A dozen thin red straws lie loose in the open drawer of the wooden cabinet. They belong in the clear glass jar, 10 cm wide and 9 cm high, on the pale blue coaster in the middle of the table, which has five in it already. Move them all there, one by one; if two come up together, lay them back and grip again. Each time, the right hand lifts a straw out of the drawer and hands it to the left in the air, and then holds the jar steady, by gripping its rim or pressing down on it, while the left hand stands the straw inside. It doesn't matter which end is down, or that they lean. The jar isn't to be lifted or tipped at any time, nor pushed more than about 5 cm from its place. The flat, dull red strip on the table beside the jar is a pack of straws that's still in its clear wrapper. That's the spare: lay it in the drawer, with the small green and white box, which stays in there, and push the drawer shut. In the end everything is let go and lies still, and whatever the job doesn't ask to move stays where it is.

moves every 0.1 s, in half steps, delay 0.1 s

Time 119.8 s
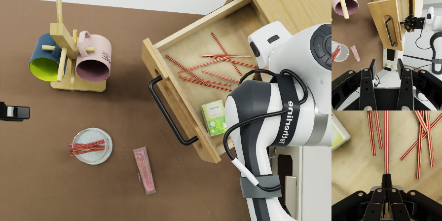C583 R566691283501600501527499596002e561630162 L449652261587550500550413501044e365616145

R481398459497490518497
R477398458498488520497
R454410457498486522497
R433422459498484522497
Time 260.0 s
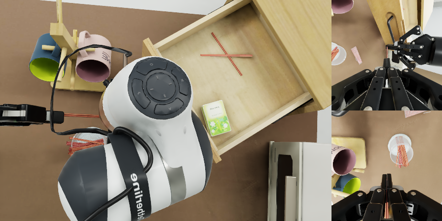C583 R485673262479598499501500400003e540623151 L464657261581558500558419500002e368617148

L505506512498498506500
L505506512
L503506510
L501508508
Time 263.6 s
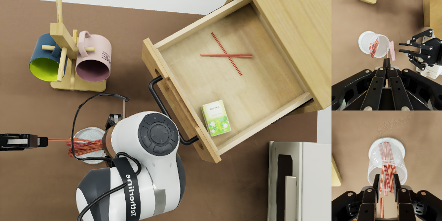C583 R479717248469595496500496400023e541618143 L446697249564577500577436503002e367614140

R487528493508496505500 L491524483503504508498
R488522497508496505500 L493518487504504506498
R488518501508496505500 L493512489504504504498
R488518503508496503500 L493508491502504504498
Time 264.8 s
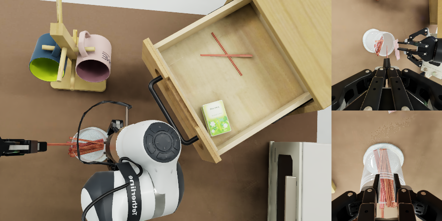C583 R479725245467594497499496400023e540619144 L445700247561579500579439501002e367614139

R487502509506496502500
R489502507506498502500
R494502506
R498502504
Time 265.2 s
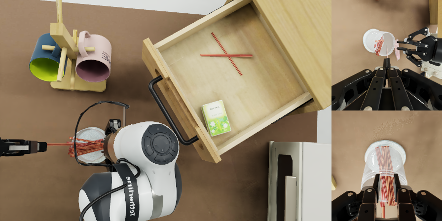C583 R477725246466594499501499400023e540619144 L445700247561579500579439501002e367614138

hold
hold
hold
hold
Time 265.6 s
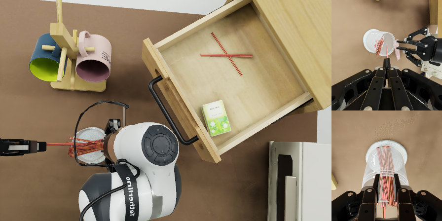C583 R477725247466594500501500400023e540619144 L445700247561579501579439501002e367614138

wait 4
R502510498
R504520494
R505530492 L512518501
R507534487 L520534500
R505526490 L534558503
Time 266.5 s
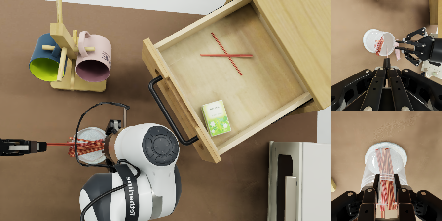C583 R478728246466594500500500400023e540619144 L445701246561579501579439501002e368614139

R505516492 L546578504
R505516490 L543570505
R503516490 L548574504
R503516490 L553574506
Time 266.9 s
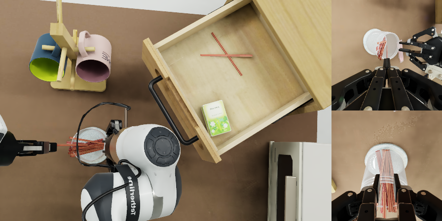C583 R478728246465594500500500400023e540619144 L450711246560580500580440500002e369616144

R503516490 L543554505
R503516490 L539548505
R503516490 L535540505
R503516490 L529526506500498496514
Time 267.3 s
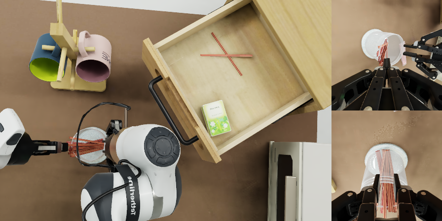C583 R478728246465594500500500400023e540619144 L454719246560580500580440500002e371618148

R503516490 L523516506500498496512
R503516490 L519508507500498496512
R503516490 L517502507
R503516490 L517500507
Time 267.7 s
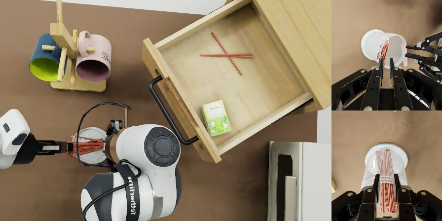C583 R478728246465594500500500400023e540619144 L455721246560580500580440500014e371618150

R503516490 L516500505
R503516490 L514502505
R503516490 L508502505
R503516490 L502502506
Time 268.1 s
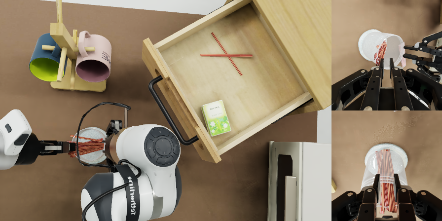C583 R478728246465594500500500400023e540619144 L457721246561579500579439501014e372619150

R503516490 L500502506
R503516490 L498500502
R503516490 L488482501
R503516490 L478466500
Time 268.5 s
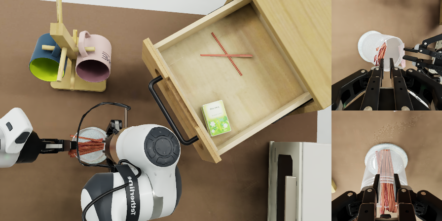C583 R478728246465594500500500400023e540619144 L457722247561579501579439501014e372619151

R507492491 L468436499500502496500
R511466493 L459412495500502494500
R524428498499498492500 L461392493497504492500
R534388503501496488500 L463382493497502492500
